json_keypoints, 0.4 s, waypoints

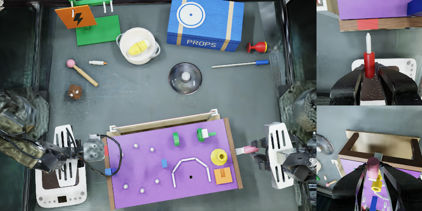R -120 -232 173, 23 24 -94, -95 -14 -27, 19. L -123 238 115, 3 -22 -98, -99 -13 0, 16. Camera -163 12 949, 21 1 -98, -2 -100 -1
{"right": {"points": [-148.3, -260.9, 285.9, -101.5, -229.1, 178.2, -139.0, -234.5, 167.6]}, "left": {"points": [-126.7, 263.7, 232.3, -141.0, 235.4, 115.2, -105.3, 240.0, 115.2]}}

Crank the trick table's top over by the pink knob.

{"right": {"points": [-151.7, -262.5, 285.8, -112.6, -230.9, 176.0, -138.6, -235.0, 169.0]}, "left": {"points": [-127.4, 259.0, 232.1, -133.0, 230.9, 115.1, -113.2, 233.4, 115.3]}}
